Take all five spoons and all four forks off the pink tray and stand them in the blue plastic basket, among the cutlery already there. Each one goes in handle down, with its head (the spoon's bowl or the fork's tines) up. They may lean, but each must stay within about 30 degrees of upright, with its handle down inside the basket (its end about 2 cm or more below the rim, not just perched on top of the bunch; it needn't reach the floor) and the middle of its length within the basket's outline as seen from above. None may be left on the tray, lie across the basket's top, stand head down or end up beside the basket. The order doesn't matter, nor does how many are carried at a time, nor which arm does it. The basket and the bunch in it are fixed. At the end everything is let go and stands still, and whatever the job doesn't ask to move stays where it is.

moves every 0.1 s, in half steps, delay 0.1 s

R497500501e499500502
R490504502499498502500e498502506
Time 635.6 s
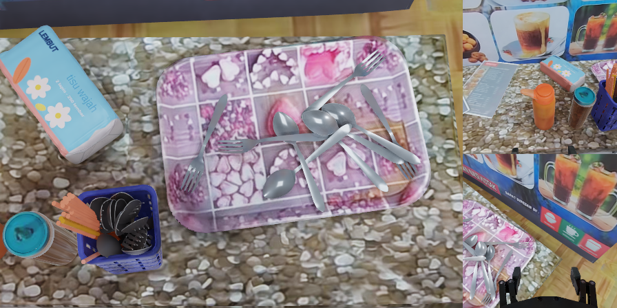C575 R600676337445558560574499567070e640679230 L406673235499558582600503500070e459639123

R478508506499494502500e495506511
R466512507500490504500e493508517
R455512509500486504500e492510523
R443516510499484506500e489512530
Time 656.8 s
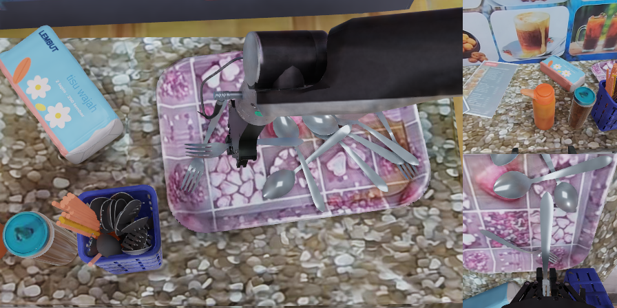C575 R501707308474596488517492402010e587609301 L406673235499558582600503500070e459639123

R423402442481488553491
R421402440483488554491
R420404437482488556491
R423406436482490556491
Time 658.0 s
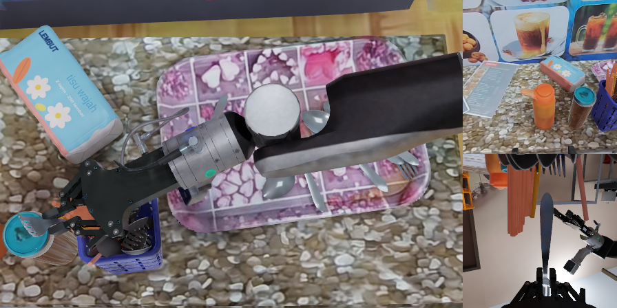C575 R454660272410509457543501410010e590630305 L406673235499558582600503500070e459639123

R494508493
hold
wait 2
R500504500501510498508
R500506500500520496500
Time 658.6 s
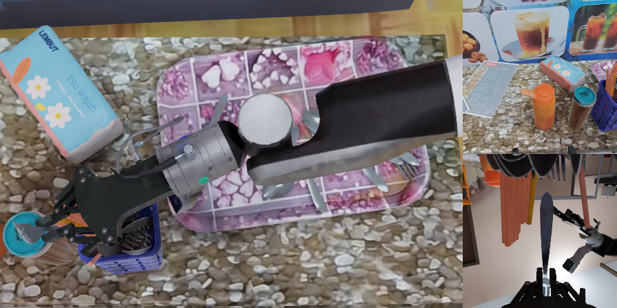C575 R452661271409507458542501409010e588632305 L406673235499558582600503500070e459639123

R503512497499530493500
R503512499500538491500
R503522493501524494500
R504530491501510498500
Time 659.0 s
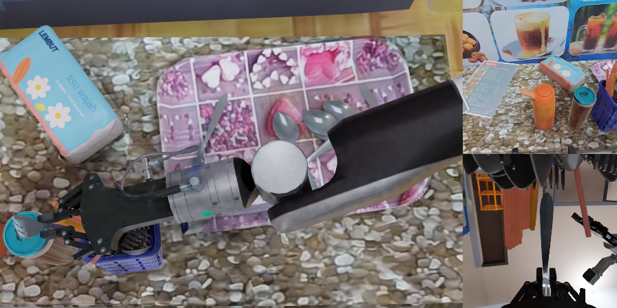C575 R452663272403511480521499402010e590632305 L406673235499558582600503500070e459639123

R502538496
R501536494
R499534497
R500532500
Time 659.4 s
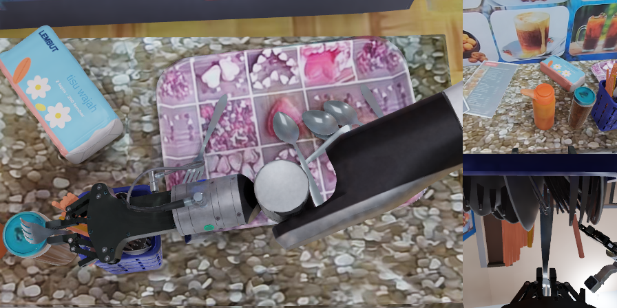C575 R452669272402511483517500402010e589635305 L406673235499558582600503500070e459639123

R501532498
R501532498
R499534497
R498534499
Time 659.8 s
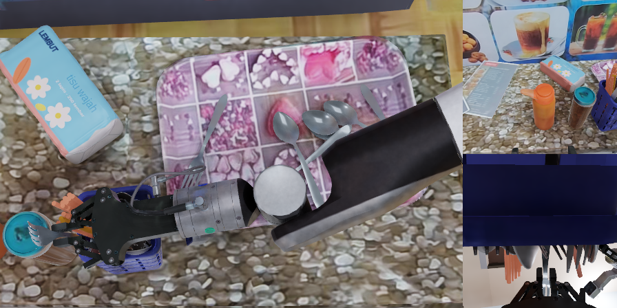C575 R452675272402511483517500402010e588638305 L406673235499558582600503500070e459639123

R501538498
R501542498
R501542498
R503548499499500493500
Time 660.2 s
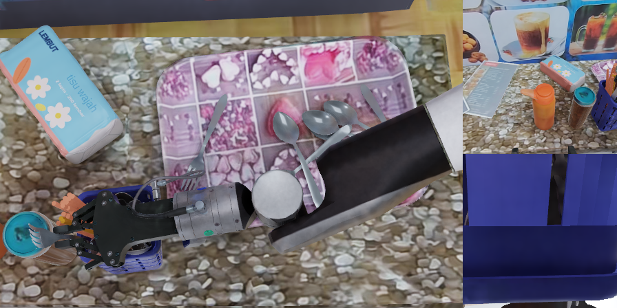C575 R452678272402508482518500402010e586641304 L406673235499558582600503500070e459639123

R506546501500500491500
R508546501500500489500
R508544501500500489500
R508544501500502489500
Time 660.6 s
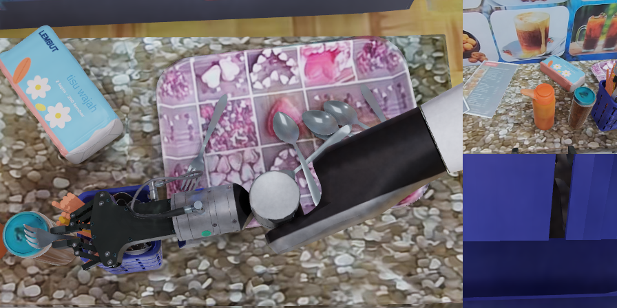C575 R451678272402506482518500402009e586642304 L406673235499558582600503500070e459639123

R510544502500502489500
R511544500500500489500
R511544500500500489500
R511544500500500489500
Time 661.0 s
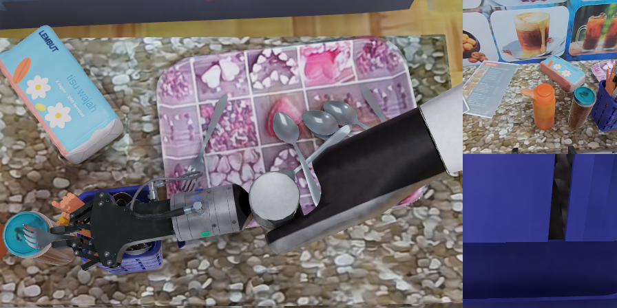C575 R451678272402506483517500402009e586642304 L406673235499558582600503500070e459639123

R511536500500500489500
R511528500500500489500
R511512500500500489500
R511498500501500492500
R513494501501500503500
R514492502499500513500
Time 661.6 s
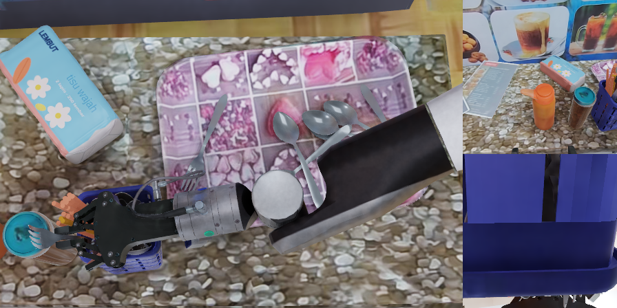C575 R452678272402509483517500402009e587641304 L406673235499558582600503500070e459639123

R514500502497500512500
R514506504496500509500
R507504503
R504506502
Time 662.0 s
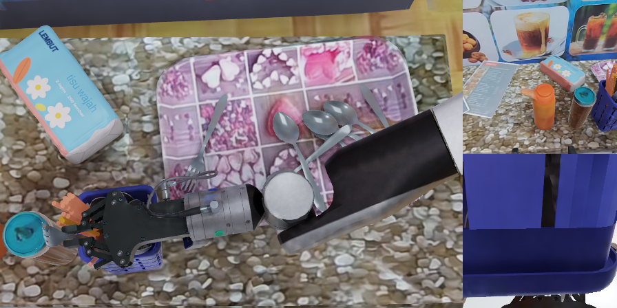C575 R455677272402501482518500402009e589643304 L406673235499558582600503500070e459639123

hold
hold
R502510501
R502516501
R499528502
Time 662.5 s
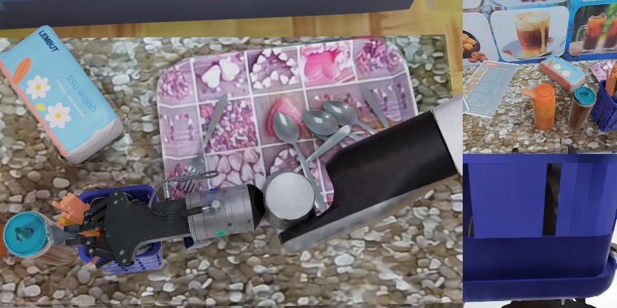C575 R455678272402501483517499402009e589644304 L406673235499558582600503500070e459639123

R496534498501500498500
R493530495501500494500
R493520497501500494500
R496510498
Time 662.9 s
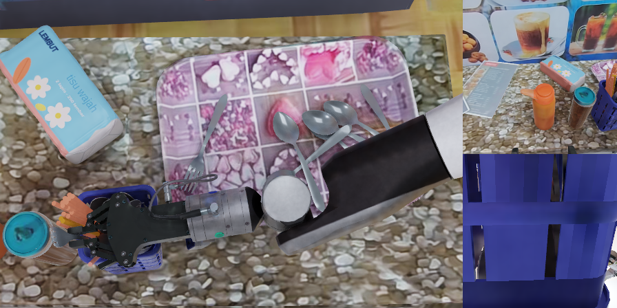C575 R454684272402503483517499402008e588646303 L406673235499558582600503500070e459639123

R498504499
hold
hold
R500502500500500500514
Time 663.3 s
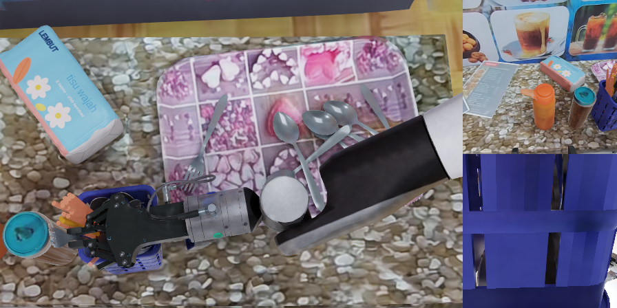C575 R454684272402504483517500401008e587646303 L406673235499558582600503500070e459639123

R500502500500500500509
R500502500500500500505
R500500500
R506500501
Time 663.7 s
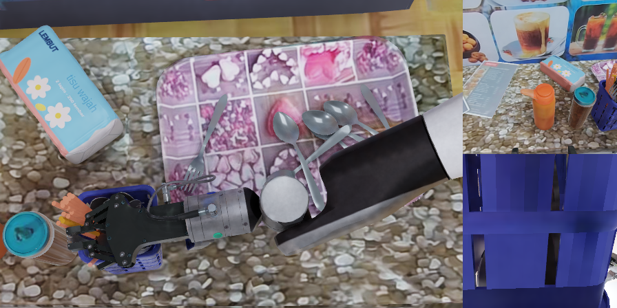C575 R454685272402504483517500402012e588646303 L406673235499558582600503500070e459639123

R510500502
R524496504
R534492508
R549490517495502491500
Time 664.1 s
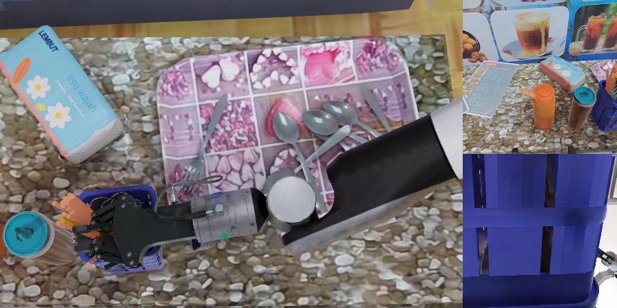C575 R457684272402504483517499401016e591645303 L406673235499558582600503500070e459639123

R560490522490502483500
R570498535483504469500
R576510542474508458500
R575520548472512453500
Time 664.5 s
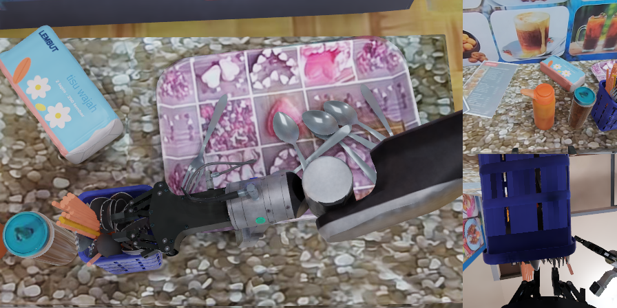C575 R470686277403520484514485402016e603637302 L406673235499558582600503500070e459639123

R577532549470514448500
R574536550473518447500
R574540550473522447500
R574542550476526446500
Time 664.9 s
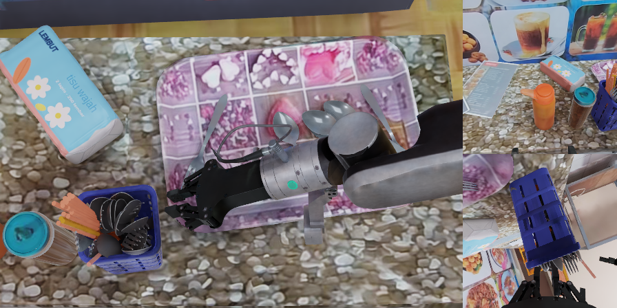C575 R486694286417553485491461408016e613628299 L406673235499558582600503500070e459639123

R574544552479530447500
R572544551483532449500
R573548549484534447500
R572548546487536449500
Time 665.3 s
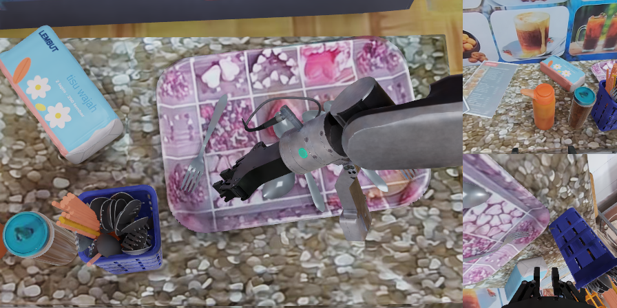C575 R502705296441580491454457422016e613622299 L406673235499558582600503500070e459639123

R573548547489536450500
R573548547494538449500
R573548549498540449500
R563542540500536454500
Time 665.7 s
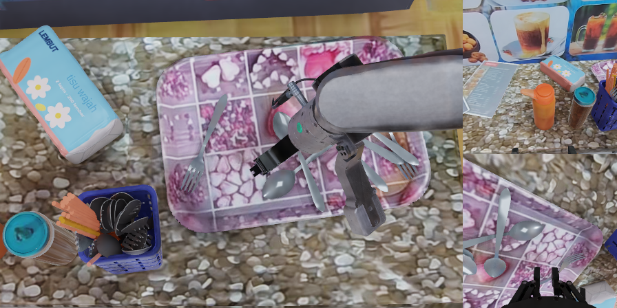C575 R518716305474596496421476444016e606617301 L406673235499558582600503500070e459639123

R556538537501532461500
R537526525502522475500
R524518515501514483500
R511510505500506491500
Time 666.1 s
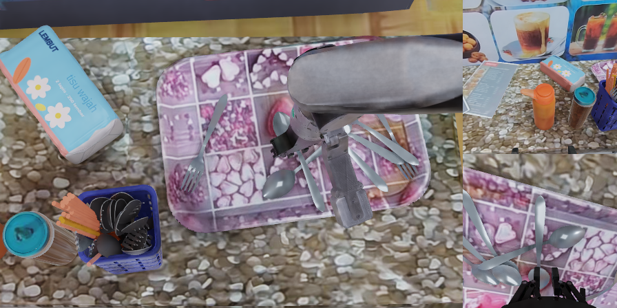C575 R528722312497600500408498462016e597616302 L406673235499558582600503500070e459639123

R502504501e501512503
Re506510501
hold
hold
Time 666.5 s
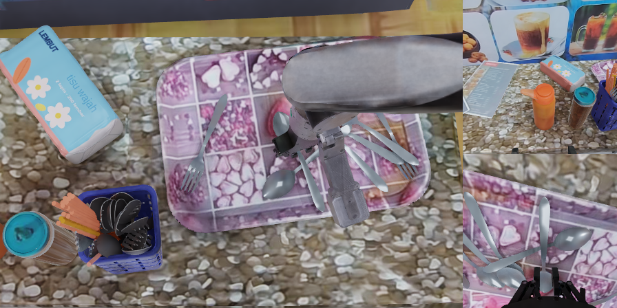C575 R529724312500600500407500463016e596617303 L406673235499558582600503500070e459639123

hold
R499506502
R501514503
R501528503499502502500
R501536503
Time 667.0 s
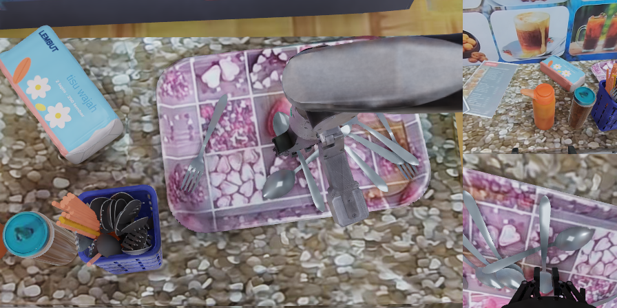C575 R529725313500600500407500463016e596619303 L406673235499558582600503500070e459639123

R504538502
R501534498
R502524496
R502516496e502520501
